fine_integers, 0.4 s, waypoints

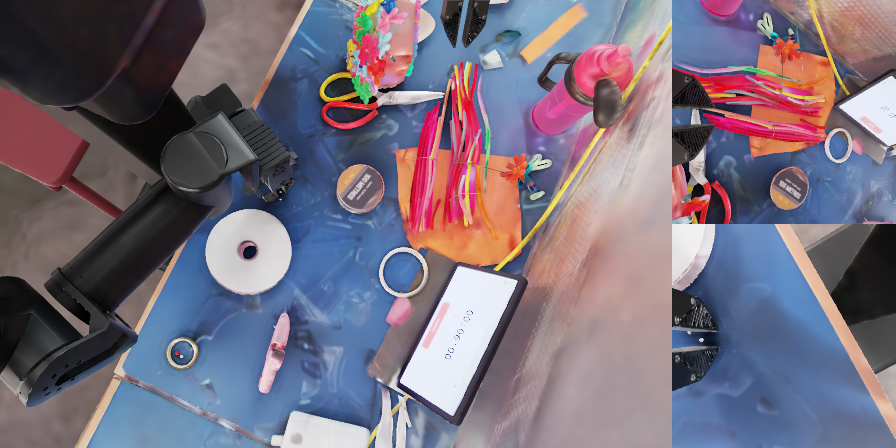R 105 -19 15, 0 0 -100, 47 88 0, 14. L 294 291 185, 24 -51 -82, -90 -43 0, 14. Camera 296 -177 875, -8 16 -98, 91 42 0
10459,-1902,1456,7625,30469,65,1390,29379,29140,18452,23063,-14585,7185,1408

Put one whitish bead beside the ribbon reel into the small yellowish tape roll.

10410,-1770,1228,7444,30529,-58,1068,29387,29140,18446,23042,-14614,7180,1505
